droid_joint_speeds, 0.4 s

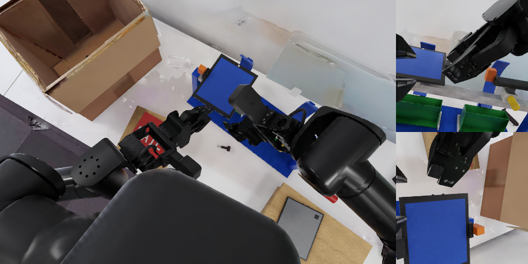R joints -52 -40 65 -128 -56 69 8, 357 17 304, 14 56 -81, 98 -18 5, 43. L joints 30 43 -36 -144 -62 37 -18, 330 89 301, 83 -39 -39, -47 -14 -87, 26. Camera 159 20 966, 17 9 -98, 47 -88 0

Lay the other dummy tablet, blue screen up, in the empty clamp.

[0.13, -0.35, -0.04, -0.34, -0.05, 0.00, -0.10, 0.54, -0.13, 0.07, 0.15, -0.13, 0.35, -0.04, -0.37, 0.74]
